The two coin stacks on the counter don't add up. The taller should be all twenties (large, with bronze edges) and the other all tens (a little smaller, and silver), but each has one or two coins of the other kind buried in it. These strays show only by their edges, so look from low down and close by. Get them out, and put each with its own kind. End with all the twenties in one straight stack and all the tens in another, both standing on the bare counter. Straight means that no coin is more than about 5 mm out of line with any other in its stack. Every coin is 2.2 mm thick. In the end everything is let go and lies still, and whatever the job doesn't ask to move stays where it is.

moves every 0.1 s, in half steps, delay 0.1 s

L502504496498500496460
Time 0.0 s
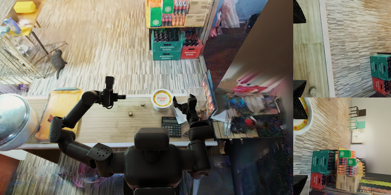C559 R557768418484528595599500516106e572796297 L442767416506582557600499490105e382735330

L505510493497500494460
L508524481492500483460
L516534470487502474460e478492461
L517550460482502464472e472492446
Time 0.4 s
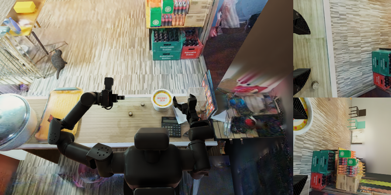C559 R557768418484528595599500516106e572796297 L444770413515583554599489490065e380735326

L524562450479502457482
L525576441474502451492
L528582435472502444500
L522586436470500444500
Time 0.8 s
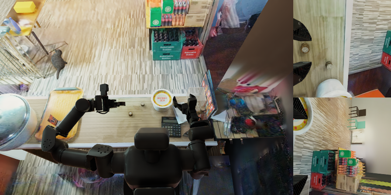C559 R557768418484528595599500516106e572796297 L451782403545580540589454491043e375734315

L522588434470502444500
L522584436472502448500
L519578440471502454500
L518562454476502463500
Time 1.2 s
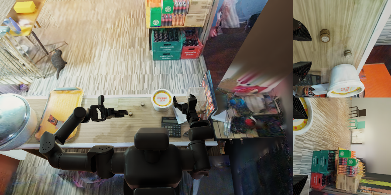C559 R557768418484528595599500516106e572796297 L457796391575561525563422501042e374736308

L514554463481502470500
L509534477490500481500
L504524484493500489500
L503508494
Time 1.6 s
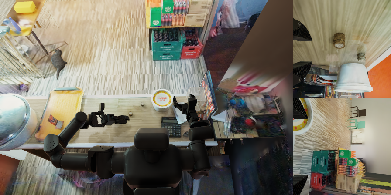C559 R557768418484528595599500516106e572796297 L460804385586548519547412509042e375741309

L500506496
hold
hold
L502500500499500506500
L502496504499502512500
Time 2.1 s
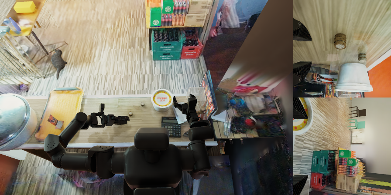C559 R557768418484528595599500516106e572796297 L460806384586548518547412510042e375742309

L504484515497504528500
L507480523495506542500
L517474528496510550500
L514480522498508534500
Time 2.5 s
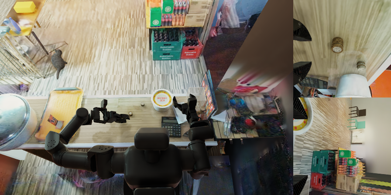C559 R557768418484528595599500516106e572796297 L459805387572569513568427512042e377742314

L517476526497510540500
L506492535492510566500
L521482547493514574500
L523490545494514568500
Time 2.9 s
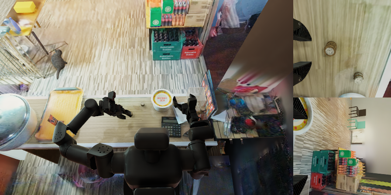C559 R557768418484528595599500516106e572796297 L460804392540591505591459510042e384744328

L523498543495512558500
L512508534497506542500e561460580
L511510529499504528500e545446560
L499508522498502516500
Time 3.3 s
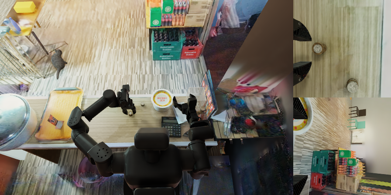C559 R557768418484528595599500516106e572796297 L464804399505600501600495504042e398741347

L501506512499502506500
L499504506
L500500502e500484504
Le500484504
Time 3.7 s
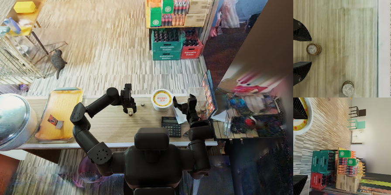C559 R557768418484528595599500516106e572796297 L464805402500600500600500503042e401738351

L498498502
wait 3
L500500500
L498504502
L494510503
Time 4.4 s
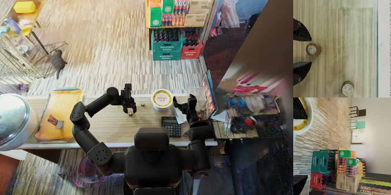C559 R557768418484528595599500516106e572796297 L464806402500600500600500503042e401736352

L492518503e499472506
L494524501e499468506
L487520505
L492522503
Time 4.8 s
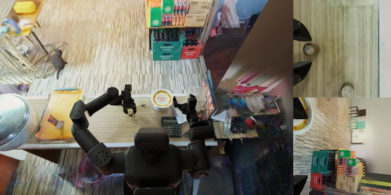C559 R557768418484528595599500516106e572796297 L463808402501600500600499503042e401732352

L498522500
L500516498e504488504
L500510498e503480506
L496500504
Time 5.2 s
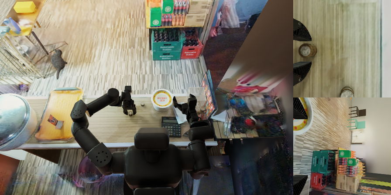C559 R557768418484528595599500516106e572796297 L463813402501600500600499503042e401732352

L500500500
hold
hold
L500500500500500500475
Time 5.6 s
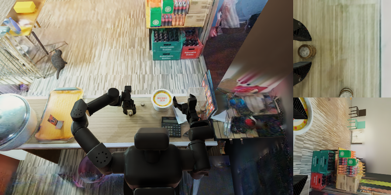C559 R557768418484528595599500516106e572796297 L462813402500600500600500503042e401731353

L500500500500500500475
L500500500500500500481
L500500500500500500489
L500494504500500500489e505482507
